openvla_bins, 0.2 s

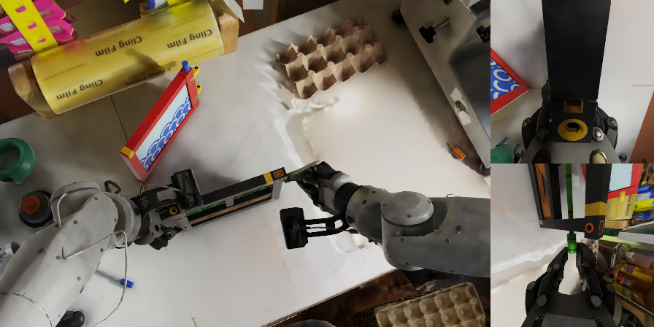R 103 23 988, -58 -31 75, -20 -84 -50, 15. L -136 113 1008, 42 11 90, 36 89 -28, 19. Camera 1063, 0 -30 -95

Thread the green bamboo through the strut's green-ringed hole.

128 128 128 118 130 127 0 128 128 128 128 128 128 9
